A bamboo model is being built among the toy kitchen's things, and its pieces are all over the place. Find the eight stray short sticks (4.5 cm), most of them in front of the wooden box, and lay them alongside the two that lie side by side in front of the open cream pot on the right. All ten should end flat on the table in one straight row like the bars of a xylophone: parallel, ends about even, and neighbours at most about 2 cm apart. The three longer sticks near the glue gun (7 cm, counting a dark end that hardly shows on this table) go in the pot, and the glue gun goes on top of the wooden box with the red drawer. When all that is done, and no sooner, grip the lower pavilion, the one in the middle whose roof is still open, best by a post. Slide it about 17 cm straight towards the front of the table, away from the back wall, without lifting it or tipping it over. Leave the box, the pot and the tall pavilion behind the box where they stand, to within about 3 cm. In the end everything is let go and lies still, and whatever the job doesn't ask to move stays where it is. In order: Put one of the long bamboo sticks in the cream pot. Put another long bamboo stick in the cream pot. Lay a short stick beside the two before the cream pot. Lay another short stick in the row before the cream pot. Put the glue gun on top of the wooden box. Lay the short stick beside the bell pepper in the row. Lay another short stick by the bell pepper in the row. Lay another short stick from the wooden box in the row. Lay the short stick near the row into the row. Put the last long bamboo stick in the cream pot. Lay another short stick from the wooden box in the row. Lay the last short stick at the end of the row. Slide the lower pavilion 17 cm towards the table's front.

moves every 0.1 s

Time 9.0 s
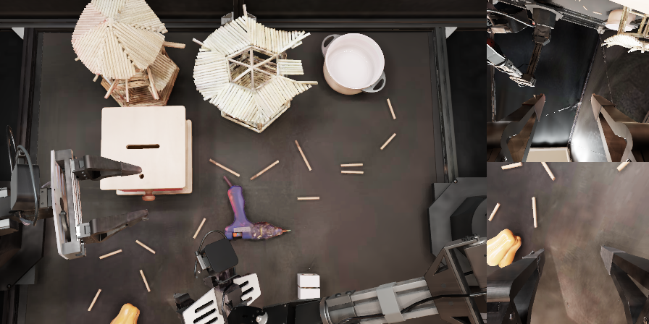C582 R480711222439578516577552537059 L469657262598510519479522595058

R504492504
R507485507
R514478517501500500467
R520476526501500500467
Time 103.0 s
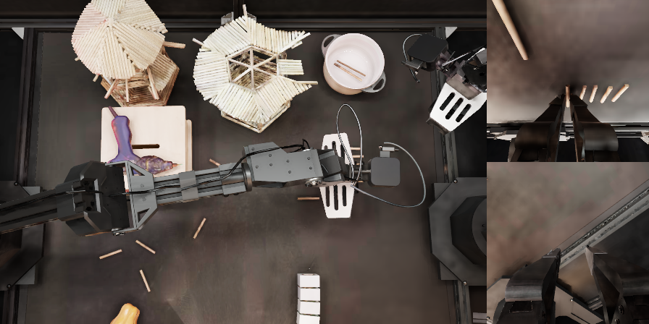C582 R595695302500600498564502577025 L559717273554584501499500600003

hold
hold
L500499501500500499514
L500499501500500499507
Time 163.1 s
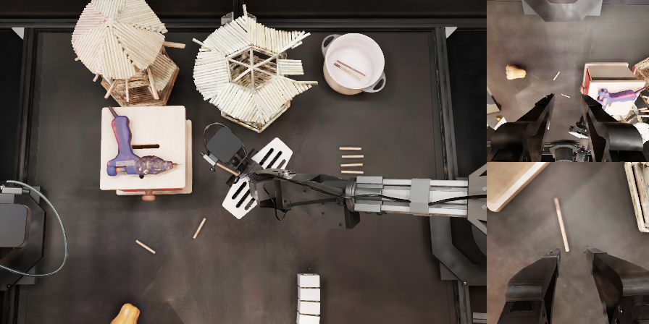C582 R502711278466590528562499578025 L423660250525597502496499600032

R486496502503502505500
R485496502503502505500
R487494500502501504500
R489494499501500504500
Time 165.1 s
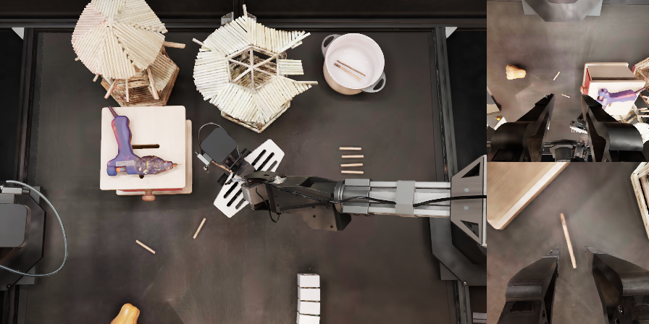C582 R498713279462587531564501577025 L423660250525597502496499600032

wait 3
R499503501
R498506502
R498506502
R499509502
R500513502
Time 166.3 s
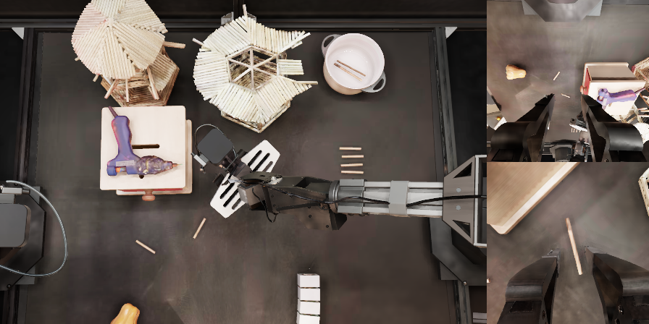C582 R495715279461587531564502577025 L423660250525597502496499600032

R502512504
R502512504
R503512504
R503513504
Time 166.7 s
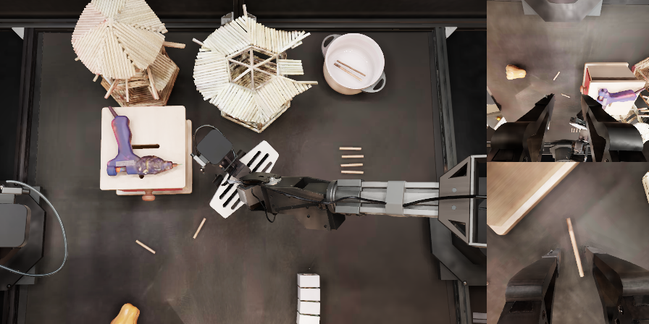C582 R495716279461587531564502577025 L423660250525597502496499600032

R503511504
R504510504
R504509504
R504508504
R505509504
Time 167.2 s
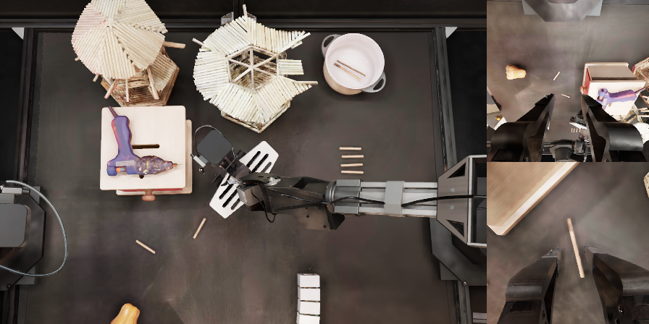C582 R495717279461587531564502577025 L423660250525597502496499600032

R504509504
R503507503
R503505502
R500500500500500500500
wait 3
R500502500
R500503500
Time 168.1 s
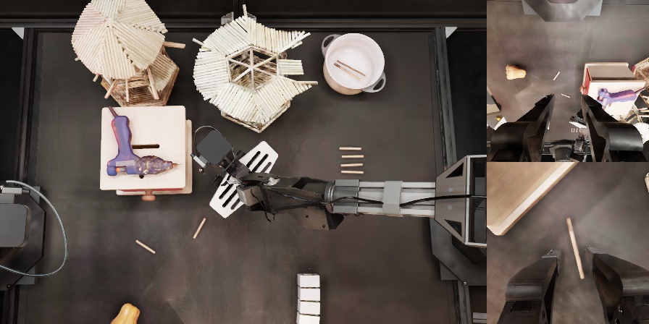C582 R495718279461587531564502577025 L423660250525597502496499600032

R500503500500500500475
R501503500500500500475
R501503500500500499487
R502503500
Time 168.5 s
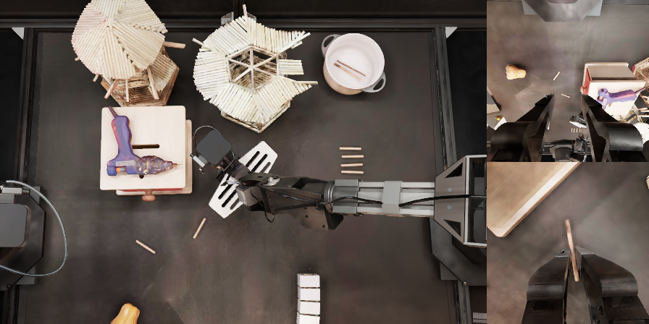C582 R494718279460586531564502577002 L423660250525597502496499600032

R503503500
R502503500
R502496500
R502490500
R502478500
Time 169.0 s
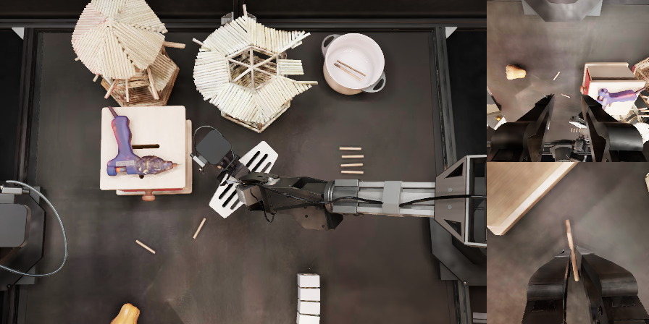C582 R496717279462587530564501577002 L423660250525597502496499600032

R499466500
R496468501
R495477500501500503498
R495485500501499503498
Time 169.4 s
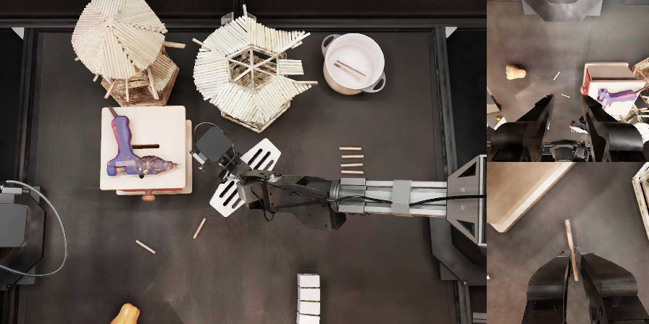C582 R497713279464588531564500577002 L423660250525597502496499600032

R494486500501499503498
R494486500500499503498
R494486500500499503498
R496490500
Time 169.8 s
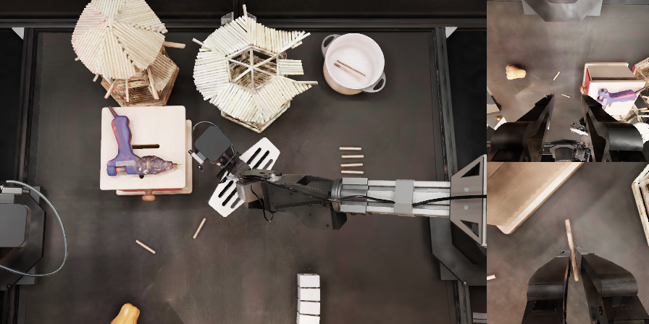C582 R495711279462587530564501577002 L423660250525597502496499600032

R498494500
R499497500
R499498500
hold
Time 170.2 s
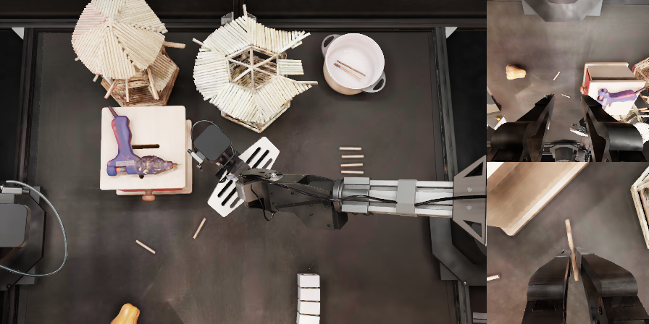C582 R495709279461587530564501577002 L423660250525597502496499600032

hold
hold
R501487500
R503476500
R511461501
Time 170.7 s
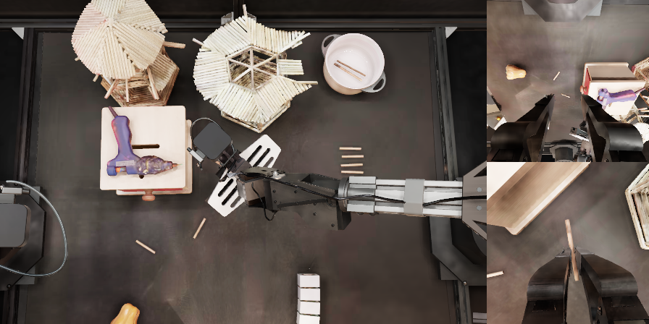C582 R496704279461587530563501578002 L423660250525597502496499600032

R519452502499499500498
R529460504499498499498
R537475505
R541486505498499497498
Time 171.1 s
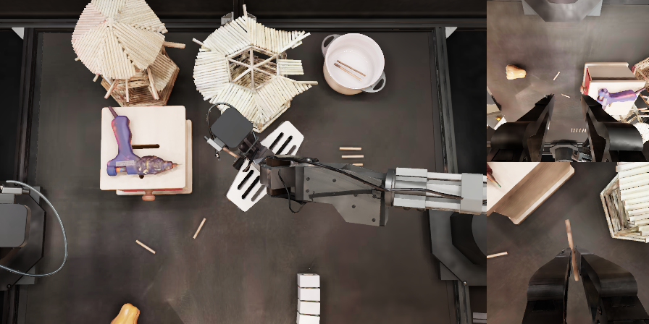C582 R504689281460587529561502579002 L423660250525597502496499600032

R543495504498497496498
R544501505498497496498
R546507505498498496498
R531508503498499497498
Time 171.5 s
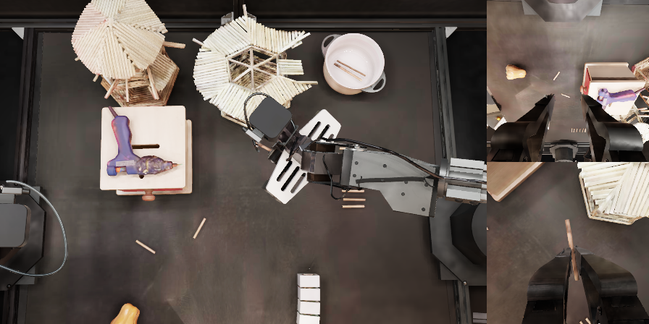C582 R518686283461588526558502581002 L423660250525597502496499600032

R530510505498498497498
R535512507498497496498
R542511511498497496498
R529511508498499497498
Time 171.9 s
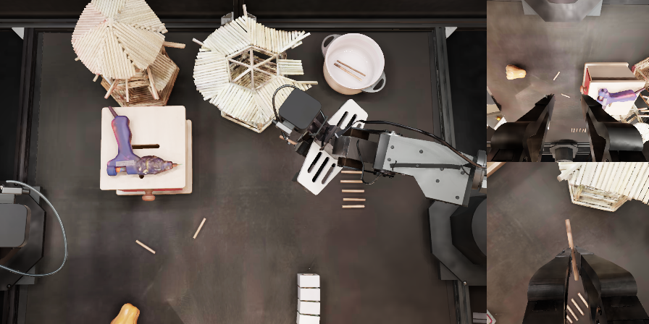C582 R529686286461589524555501584002 L423660250525597502496499600032

R527512511498499497499
R530512515497497496499
R537513521497497496499
R526512515497500497499
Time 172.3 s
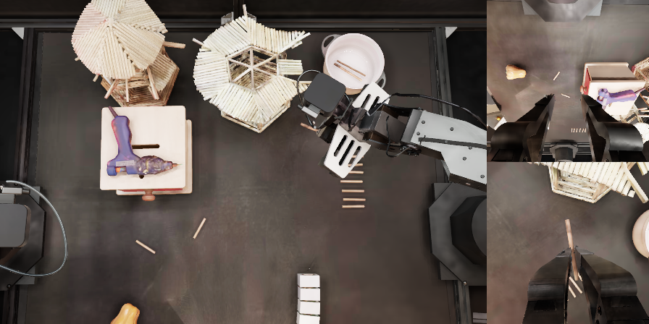C582 R539686293462590522551501586001 L423660250525597502496499600032

R523513516497499496499
R523513520497497496499
R529513529496498496499
R522513520496500496499
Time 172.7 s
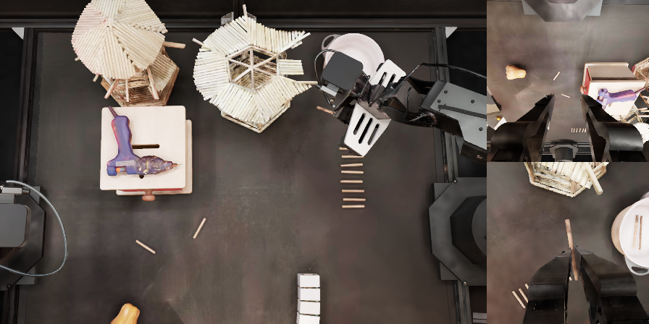C582 R546687301463591520547500588001 L423660250525597502496499600032

R517512520496500496499
R514512525496498496499
R517512535496498496499
R512511525496500498499
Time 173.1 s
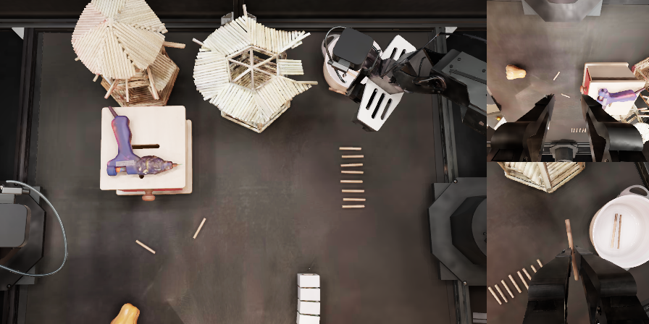C582 R552688311465592517545500590001 L423660250525597502496499600032

R510512524496499498499
R510513528496498497499
R514514536496499497499
R511512526496500498499
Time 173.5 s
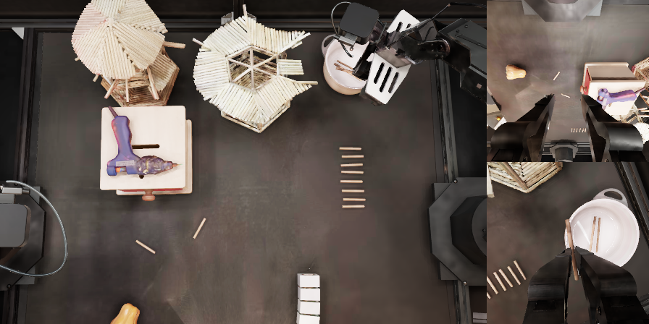C582 R555689321466593515542500591001 L423660250525597502496499600032

R509516524496500498499
R509520527497498498499
R510520527497499499499
R509528518496500499499
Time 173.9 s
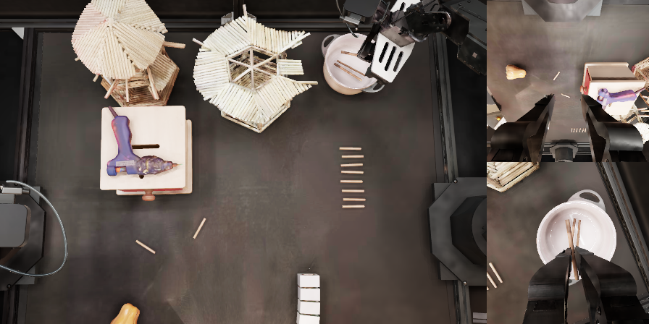C582 R559693330467593514539500592001 L423660250525597502496499600032

R504535509496500499499
R500537503497500499499
R500537499497501499499
R501535496497501499499
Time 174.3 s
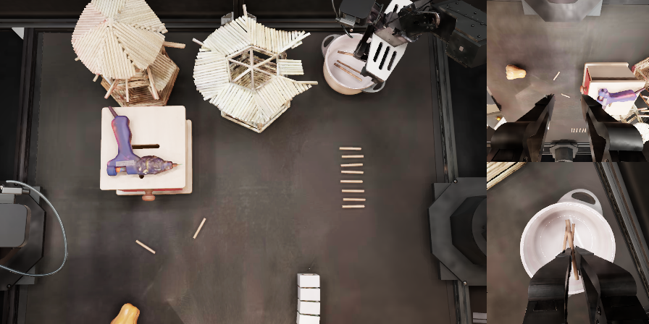C582 R559701333467593514539500592001 L423660250525597502496499600032

R502532495497501499499
R502523495496501499499
R502522494496501499499
R502522494496500499499
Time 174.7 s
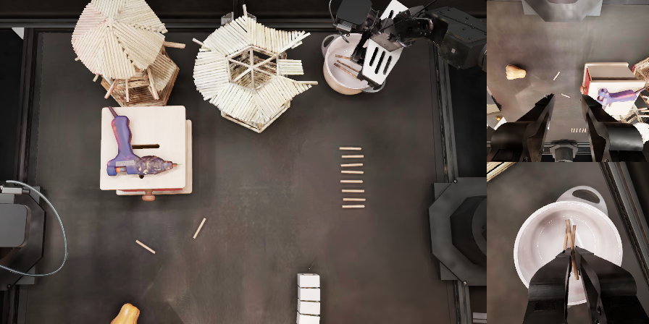C582 R558705333467593514539500592001 L423660250525597502496499600032

R502522494497501499499
R503519494497501499499
R503519494496501499499
R503519494496500499499
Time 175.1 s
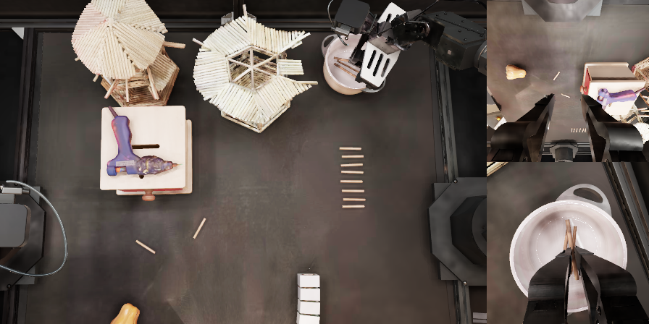C582 R558708333467593514539500592001 L423660250525597502496499600032

R503521494496501499499
R503520494496501499499
R503518494496501498499
R504515494497501498499
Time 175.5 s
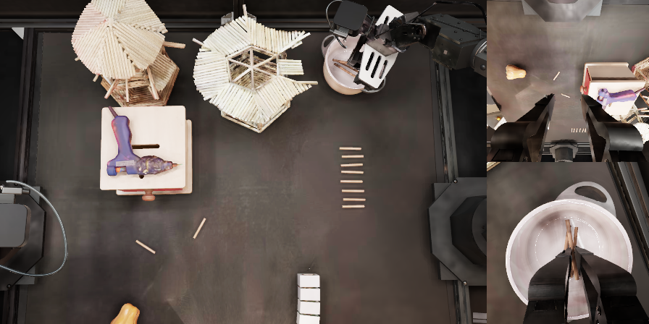C582 R558710333467593514538500592001 L423660250525597502496499600032

R503513494497501499499
R503513493496501499499
R503512493496501499499
R503512493496501499499
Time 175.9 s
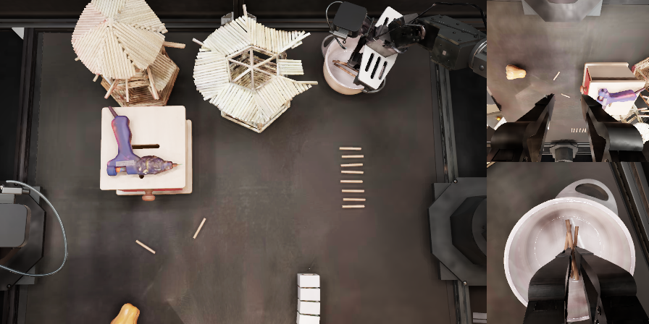C582 R558712332467594513539501592001 L423660250525597502496499600032

R503509494497501499499
R502506497
R501503499
hold
